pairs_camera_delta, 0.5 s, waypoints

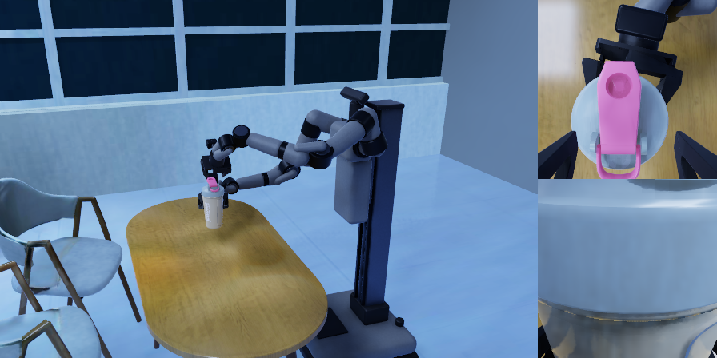R -222 110 1897, 11 34 -93, -99 4 -10, 76. L -211 -14 1836, -18 58 79, 95 -12 30, 61. Base. Camera 900, 0 -94 -34

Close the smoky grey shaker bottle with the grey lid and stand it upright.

R: position x=-25 y=-6 z=+30 rotation rx=+0.2 ry=+14.7 rz=+5.3 grip=-41 | L: position x=+30 y=+13 z=-64 rotation rx=+0.3 ry=-1.2 rz=+0.1 grip=+1 | base forward=+0 left=+0 turn_left=+0.0
